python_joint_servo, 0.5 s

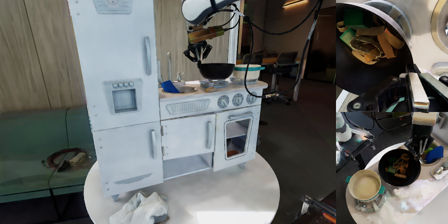R joints -3 17 11 -80 -24 109 29, 710 -4 100, 24 -30 -92, 33 92 -22, 4. Camera -15 543 176, 84 -43 -32, -47 -88 -4
arm.servo_j([-0.047, 0.297, 0.184, -1.396, -0.415, 1.894, 0.505])
arm.gripper.move(0.004)

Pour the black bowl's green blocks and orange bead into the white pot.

arm.servo_j([-0.038, 0.314, 0.185, -1.331, -0.405, 1.843, 0.494])
arm.gripper.move(0.000)
